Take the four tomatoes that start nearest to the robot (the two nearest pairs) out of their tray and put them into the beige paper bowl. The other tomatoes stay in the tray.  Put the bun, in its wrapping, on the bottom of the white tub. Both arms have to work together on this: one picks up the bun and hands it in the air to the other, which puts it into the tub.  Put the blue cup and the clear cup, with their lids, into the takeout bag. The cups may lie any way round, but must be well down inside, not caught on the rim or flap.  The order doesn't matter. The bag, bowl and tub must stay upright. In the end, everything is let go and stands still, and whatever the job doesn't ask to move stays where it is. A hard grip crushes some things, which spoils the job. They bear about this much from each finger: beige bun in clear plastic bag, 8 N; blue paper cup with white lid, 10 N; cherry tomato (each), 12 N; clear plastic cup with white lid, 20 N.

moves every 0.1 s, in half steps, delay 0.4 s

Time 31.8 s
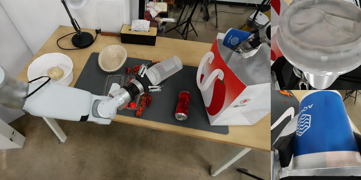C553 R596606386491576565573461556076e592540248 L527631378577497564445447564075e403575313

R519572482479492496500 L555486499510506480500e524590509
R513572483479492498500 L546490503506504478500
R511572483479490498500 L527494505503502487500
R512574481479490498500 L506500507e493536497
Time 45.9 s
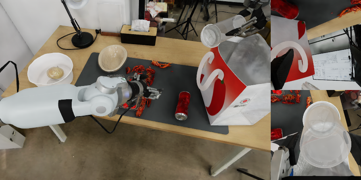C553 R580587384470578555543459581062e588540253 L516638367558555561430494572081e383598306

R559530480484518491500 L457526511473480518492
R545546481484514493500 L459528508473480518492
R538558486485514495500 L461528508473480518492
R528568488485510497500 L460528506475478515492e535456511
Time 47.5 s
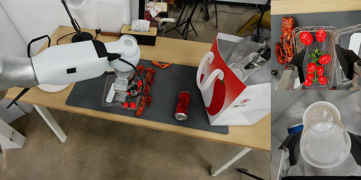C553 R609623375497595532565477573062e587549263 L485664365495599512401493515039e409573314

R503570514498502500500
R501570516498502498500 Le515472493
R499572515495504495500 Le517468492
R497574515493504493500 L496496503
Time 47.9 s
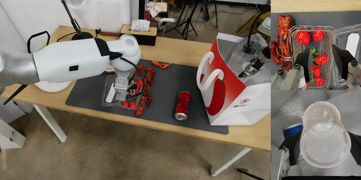C553 R611638377498595531566478572062e588555267 L484665365494599512401492514030e412568314

R496548509495502495500
R499518504498502498514
R502498502500502500514
R500498500500500500511
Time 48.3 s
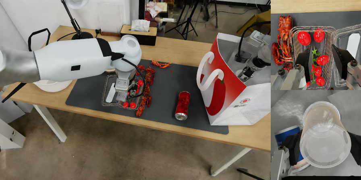C553 R612652380501596528567478571062e587562272 L484665365493599512401492515030e413565313

hold
hold
hold
hold
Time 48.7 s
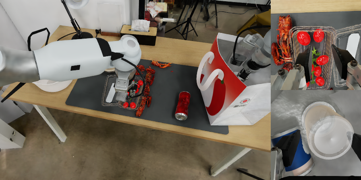C553 R612656381503596527567478571073e585565275 L484665365493599512401492514030e413565313

R497470495
R495442487500500502500
R497426486 Le509484496
R501428485 Le511482496
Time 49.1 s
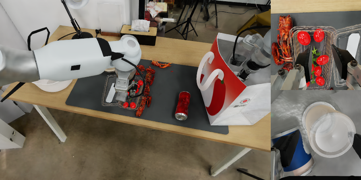C553 R612656380503596526567478571075e585565275 L484665365493599512401492515030e414564313

R497430486500500502500 L496498503
R496426491
R498424492504500499500
R497424496
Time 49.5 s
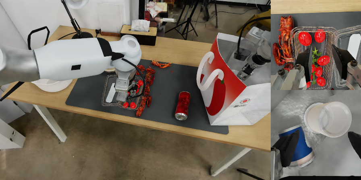C553 R610645378502596527567479571075e585559272 L484665365494599511401492515030e414563312

R493426495504500499500
R495428497506500499500
R495430497
R497456496 Le507488496
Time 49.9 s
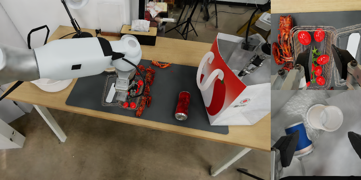C553 R609631376502596528567478571075e585553268 L484665365493599512401492515030e415562312

R500464500502502498524 Le507488496
R500466500504500497524
R498462500504500499517
R498470500502500500505e485482497
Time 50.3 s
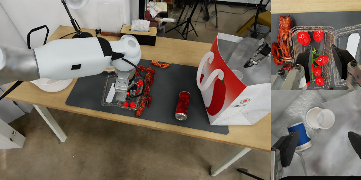C553 R608618375502595530567476571075e583547265 L484665365494599511401492515030e415562312

R500478500e484484499
R502478500
R502482500502500500500
R500482500
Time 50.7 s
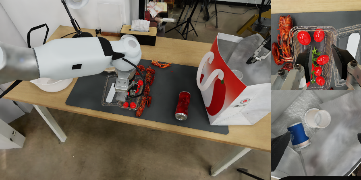C553 R608612375502595532567475570098e582545264 L484665365493599512401492515030e415561312

R498482500
R498484500502500500500
R500490500e489486496
R500496500e489490498
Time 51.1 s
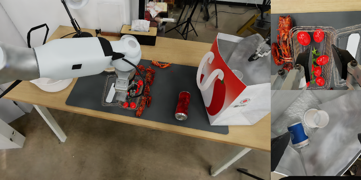C553 R608608375503595532567474570098e580543264 L484665365493599512401492515030e415561312

R505500497
R502500500
hold
hold
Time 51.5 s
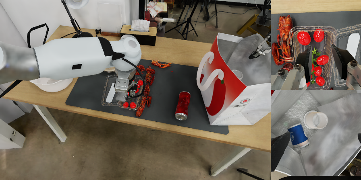C553 R607606375502594534567474569098e579541264 L484665365493599512401492515030e416561312

L496528503498508500500
L493556506498516502500
L489574504496512503500
L490570502
L495554503
L496544503
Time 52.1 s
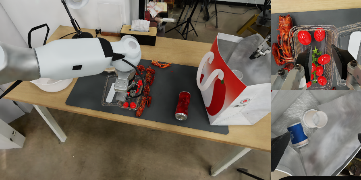C553 R608606375503594533567473569098e578541264 L484667366494599512402492519030e416562312

L498530502e497526507
L496524501
L498514500500500500495
L496506503500500500495
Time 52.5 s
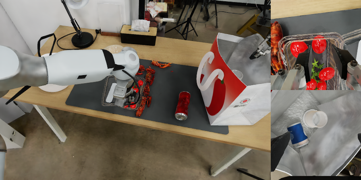C553 R608606375503594533567473569098e578541264 L483679367494599511403491523030e416569315

L498502500500498500495
L498502500500498500495
L498502500500500500495
L498502500500500500495
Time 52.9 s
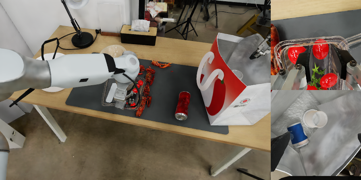C553 R608606375503594533567473569098e578541264 L483683367493599511403491523027e417572316

L498502498500500500495
L498502498500500500495
L500502498500500500495
L500502500500500500495
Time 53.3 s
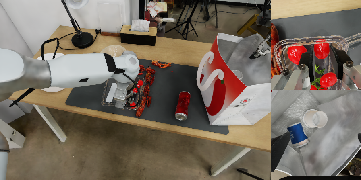C553 R608606375503594533567473569098e578541264 L483683367493599511403491523021e417572316

L500502500500500500495
L500500500500500500508
L502478498
L502456498
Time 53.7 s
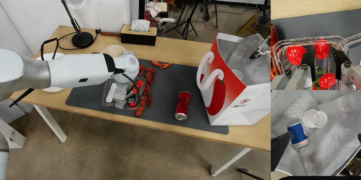C553 R608606375503594533567473569098e578541264 L483683367493599511403491523018e416572316

L502428502
L503416504
L503444504
L501478504
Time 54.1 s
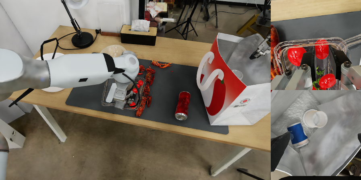C553 R608606375503594533567473569098e578541264 L483681366493599511403491523018e416571315

hold
hold
hold
hold
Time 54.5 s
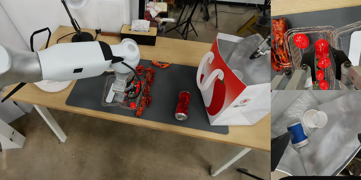C553 R608606375503594533567473569098e578541264 L483669367494599511403491523018e415565313

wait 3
L491492526503490495500
L482484553506480491500
L478480570507474486500
L480480570507474486500
L482482569508474488500
L481484567508474488500
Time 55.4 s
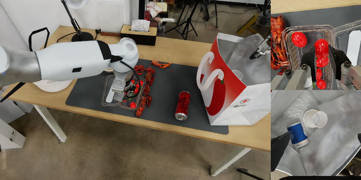C553 R608606375503594533567473569098e578541264 L482669369495599512402492519019e414565313

L481486567508476488500e484524503
L478486570508476488500e485526505
L480488570507474486500
L480486570507474486500
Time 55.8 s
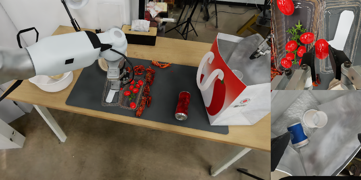C553 R608606375503594533567473569098e578541264 L477664383500598517400500501019e410566313

L480488570508474488500
L480490572510474488500
L482494571510476488500
L482498569508476488500
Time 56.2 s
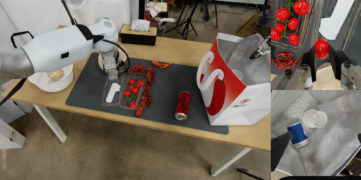C553 R608606375503594533567473569098e578541264 L473661396505597523402509484019e408570313

L484506571508474488500
L486512570510474488500
L489526566510474488500e519546512
L491534563508474488500e521552514
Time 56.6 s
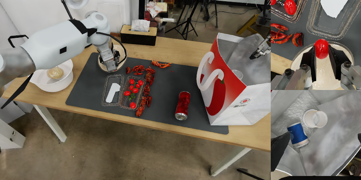C553 R608606375503594533567473569098e578541264 L468659410508595530407518468019e409573314

L497548556507474486500
L497552554508476488500
L494558548508476490500
L498560547508476490500
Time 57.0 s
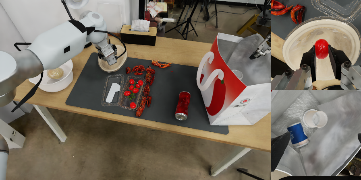C553 R608606375503594533567473569098e578541264 L465662423510592538416528453019e413579317

L499560543508480490500
L497552537506482491500
L494546532507484493500
L496526519505492497514
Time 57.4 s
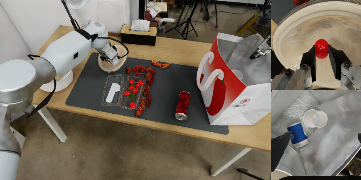C553 R608606375503594533567473569098e578541264 L464671434510589545428538442019e419589319

L499512504502498500514
L501500504500500500511
hold
hold
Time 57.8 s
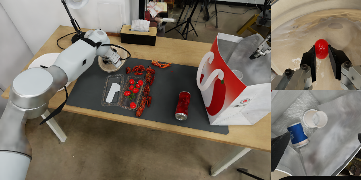C553 R608606375503594533567473569098e578541264 L463681440509586551437544436020e425597320

L502504498
L502504498
L506470480495492497500
L509434463493484493500
